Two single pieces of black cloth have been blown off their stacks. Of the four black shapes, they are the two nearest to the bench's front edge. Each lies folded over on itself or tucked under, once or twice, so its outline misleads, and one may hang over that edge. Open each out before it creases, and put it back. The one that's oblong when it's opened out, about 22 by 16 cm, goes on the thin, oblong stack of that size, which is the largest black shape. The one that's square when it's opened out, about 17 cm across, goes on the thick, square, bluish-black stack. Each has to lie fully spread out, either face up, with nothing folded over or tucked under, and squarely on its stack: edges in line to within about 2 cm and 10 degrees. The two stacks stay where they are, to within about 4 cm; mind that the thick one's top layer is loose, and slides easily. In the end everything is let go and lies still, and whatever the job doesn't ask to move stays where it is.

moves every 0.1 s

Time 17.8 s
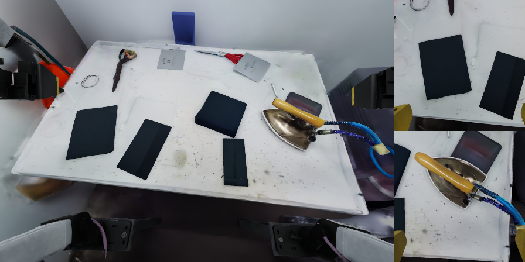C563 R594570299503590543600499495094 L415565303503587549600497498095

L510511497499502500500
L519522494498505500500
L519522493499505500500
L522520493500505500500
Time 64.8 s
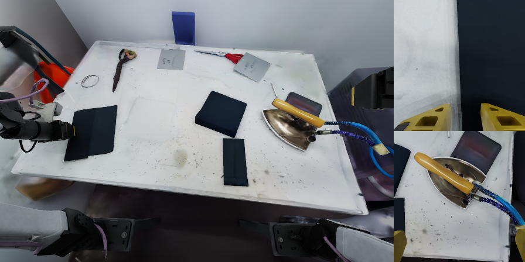C563 R594570299503590543600499495094 L377636312498592539599497514026

L500502500500500500475
L500502500500500500475
L500502500500500500490
hold
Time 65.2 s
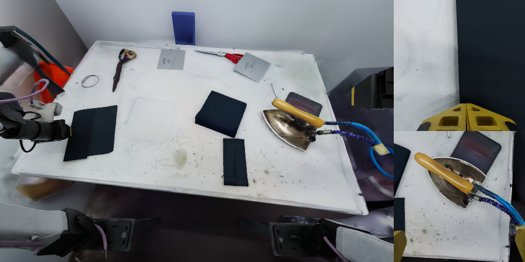C563 R594570299503590543600499495094 L377636313497592539599497514000

hold
hold
hold
hold
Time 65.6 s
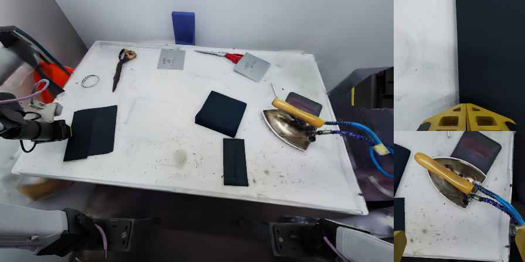C563 R594570299503590543600499495094 L377636313497592539599497514000

hold
hold
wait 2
L500500500500500500534
L500500499500500500534
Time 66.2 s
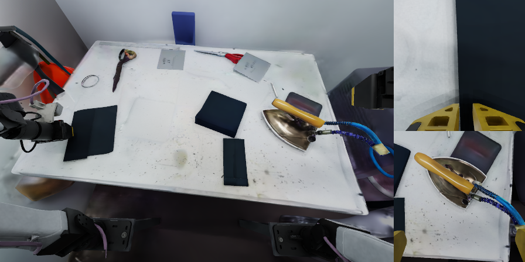C563 R594570299503590543600499495094 L377637313498592539599497514012

L500500499500500500522
hold
hold
hold
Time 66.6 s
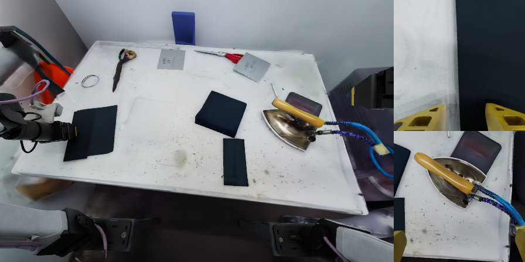C563 R594570299503590543600499495094 L377637312498592539599497514034

hold
hold
L500499500
L501500499
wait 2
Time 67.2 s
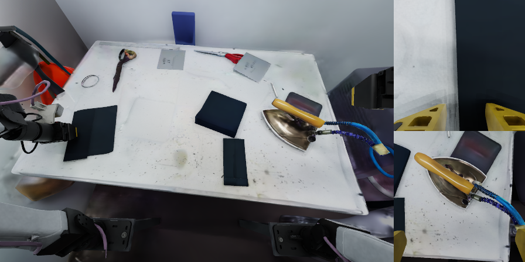C563 R594570299503590543600499495094 L378637312498592538599496514034

hold
L499498501
L499498500500500500467
L499498500500500500467
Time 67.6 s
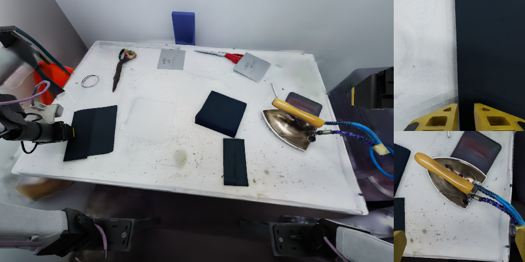C563 R594570299503590543600499495094 L377637312498592538599496514011

L500498500500500500487
L500498500500500500493
L500498501500500500493
L500498501500500500493
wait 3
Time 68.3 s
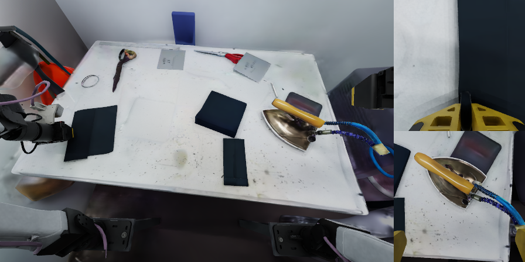C563 R594570299503590543600499495094 L378637312498592538599496514008

L500498501
L499498501
L499498502
L499498502
L499498502
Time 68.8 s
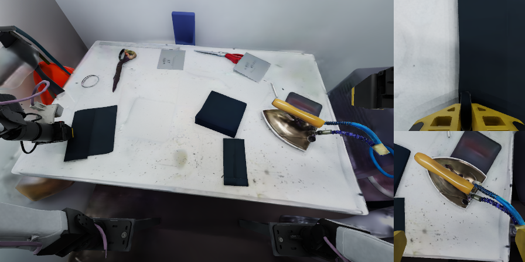C563 R594570299503590543600499495094 L377637312498592538599496514008

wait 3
L503493500
L505487501
L510482501
L513480502
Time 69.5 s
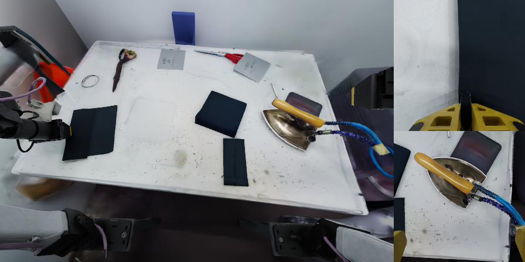C563 R594570299503590543600499495094 L378633312498592539599497514008

L513487501
L508495499
L502500497498498500493
L500501497498498500493
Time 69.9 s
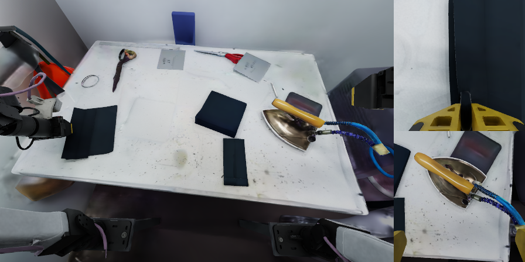C563 R594570299503590543600499495094 L381631313499592539599496513008

L500501498
hold
hold
hold
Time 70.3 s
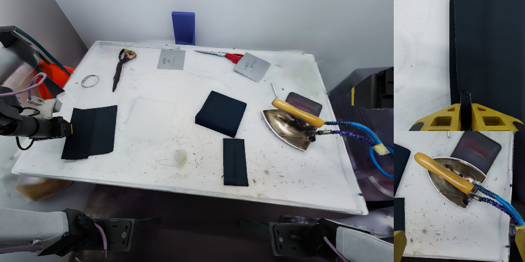C563 R594570299503590543600499495094 L381631312498592539599496514008

hold
hold
hold
L505488501
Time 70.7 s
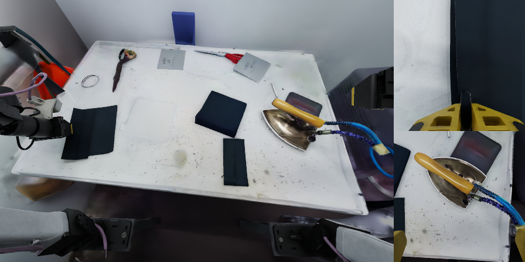C563 R594570299503590543600499495094 L381631312498592538599497514008

L511477502
L518468503
L523467503
L518481499
